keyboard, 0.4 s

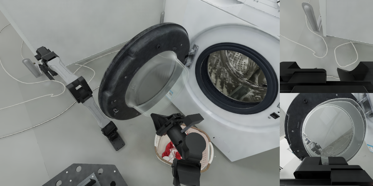R 53 535 256, -47 -1 88, 70 61 38, 0. L -558 753 665, -44 80 40, 68 0 74, 74. Camera 963, 0 82 57, 100 0 0

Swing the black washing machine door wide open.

R> a39 f2 w28 e1
